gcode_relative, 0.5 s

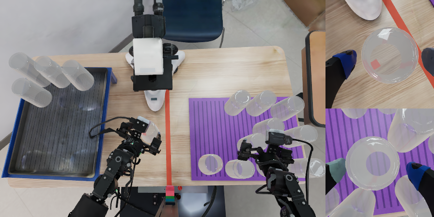R 232 -308 125, 59 -9 -80, -16 -99 -1, 82. L 292 77 106, 63 -31 -71, -45 -89 0, 83. Camera 141 -13 868, 29 4 -96, 0 -100 -5

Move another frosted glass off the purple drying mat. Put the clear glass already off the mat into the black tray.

T1 G91 G1 X0.0 Y-0.3 Z-0.2 A0.3 B-0.2 C-0.3 S45.4
T2 G91 G1 X-0.6 Y0.1 Z-0.3 A-0.1 B-0.2 C0.0 S50.2
